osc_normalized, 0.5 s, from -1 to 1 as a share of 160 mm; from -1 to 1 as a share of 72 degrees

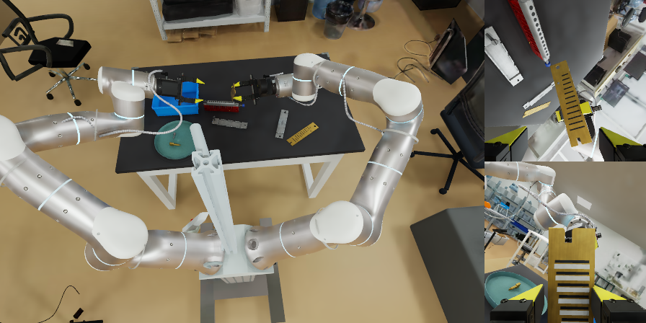R 645 -58 200, -10 99 3, 84 6 54, 42. L 620 98 235, 12 -92 -38, 65 -22 73, 63. Camera -173 -29 1036, 48 -3 -88, -9 -100 -2

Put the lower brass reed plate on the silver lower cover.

[0.011, 0.022, 0.017, 0.077, 0.227, 0.023, 1.00, 0.023, -0.324, 0.049, -0.135, 0.138, 0.029, -0.46]
